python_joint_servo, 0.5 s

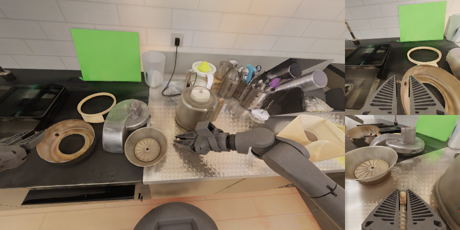R joints -43 -30 -27 -101 7 -34 39, 525 6 21, 40 68 -62, 86 -51 0, 18. L joints 82 37 -32 -110 -37 35 -9, 520 547 119, 85 9 -52, 6 -99 -9, 32. Camera 230 94 563, 64 -11 -76, -8 -99 7
right.servo_j([-0.757, -0.522, -0.463, -1.766, 0.119, -0.599, 0.679])
right.gripper.move(0.018)
left.servo_j([1.430, 0.652, -0.564, -1.926, -0.640, 0.602, -0.155])
left.gripper.move(0.032)

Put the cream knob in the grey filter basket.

right.servo_j([-0.771, -0.538, -0.444, -1.810, 0.126, -0.624, 0.686])
right.gripper.move(0.012)
left.gripper.move(0.034)
